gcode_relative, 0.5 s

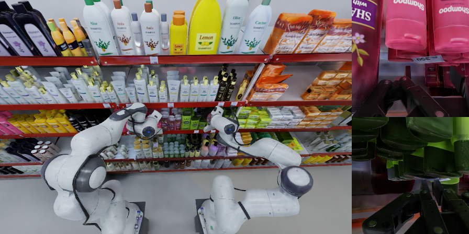R 617 -239 509, 86 33 -39, -36 93 0, 14. L 615 130 467, 85 5 -52, -7 100 -1, 60. Camera -129 -18 1276, 66 -4 -75, -4 -100 1

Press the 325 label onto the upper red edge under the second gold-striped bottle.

T1 G91 G1 X-4.9 Y2.5 Z15.3 A0.0 B0.0 C0.0 S14.4
T2 G91 G1 X0.0 Y0.0 Z0.0 A0.0 B0.0 C0.0 S59.7
